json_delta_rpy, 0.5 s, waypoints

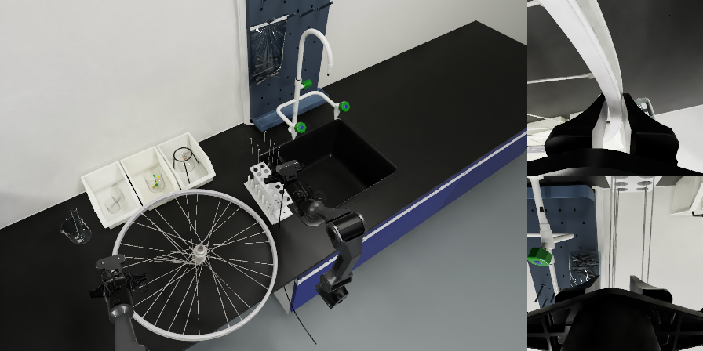R 451 -377 224, 99 -15 2, 15 99 0, 41. L 377 304 133, 61 7 -79, 13 97 19, 14. Camera -236 142 1235, 51 -34 -79, -56 -83 0

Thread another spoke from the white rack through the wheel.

{"right": {"position": {"x": 4.2, "y": 0.7, "z": -6.6}, "rotation": {"roll": 0.3, "pitch": 0.8, "yaw": 0.3}, "grip": 0.49}, "left": {"position": {"x": 0.6, "y": -0.7, "z": 1.0}, "rotation": {"roll": -0.6, "pitch": -0.2, "yaw": 0.4}, "grip": 0.11}}
